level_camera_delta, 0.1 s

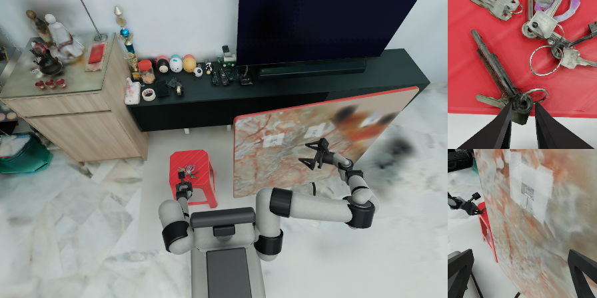R 376 958 545, -80 37 47, 50 0 87, 89. L -267 1445 577, -4 80 60, 99 -6 14, 21. Camera 1463, -1 86 51, 100 1 0

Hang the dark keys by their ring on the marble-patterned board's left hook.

R500500500 L502499500500501500511
